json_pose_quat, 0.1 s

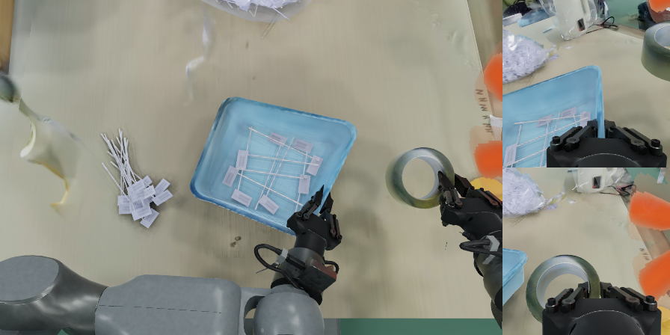R 449 -328 177, 73 0 -68, 0 -100 0, 19. L 436 -130 115, 78 -31 -54, -47 -86 -19, 11. Camera 296 3 853, 24 0 -97, 0 -100 -1
{"right": {"position": [0.449, -0.328, 0.177], "rotation": [0.000, 0.917, 0.000, 0.399], "gripper": 0.019}, "left": {"position": [0.436, -0.130, 0.115], "rotation": [0.034, 0.839, -0.261, 0.477], "gripper": 0.011}}

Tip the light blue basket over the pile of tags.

{"right": {"rotation": [0.000, 0.917, 0.000, 0.398], "gripper": 0.000}, "left": {"position": [0.436, -0.102, 0.133], "rotation": [0.066, 0.850, -0.214, 0.478], "gripper": 0.000}}
